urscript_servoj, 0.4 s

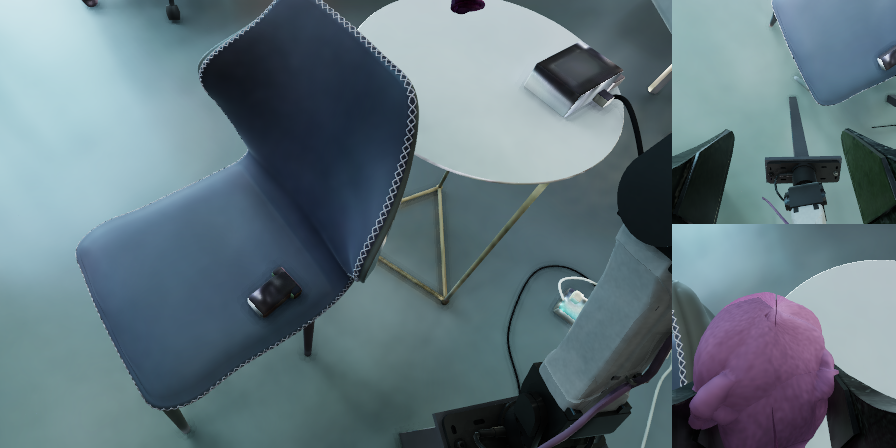R joints -4 114 119 -36 -22 -5, 549 -267 895, 82 31 -47, 29 -95 -12, 63. L joints 12 87 109 -86 6 10, 280 332 899, 45 -1 -89, 0 -100 1, 87. Camera 31 -6 1162, 47 -16 -87, -19 -98 8
servoj([-0.0733, 1.9815, 2.0745, -0.6281, -0.3800, -0.0829]) # right
rq_move(70) # right
servoj([0.2038, 1.5099, 1.9060, -1.5051, 0.0991, 0.1808]) # left
rq_move(0) # left

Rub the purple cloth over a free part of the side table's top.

servoj([0.0981, 1.9232, 2.3307, -1.2357, -0.3780, 0.0549]) # right
rq_move(81) # right
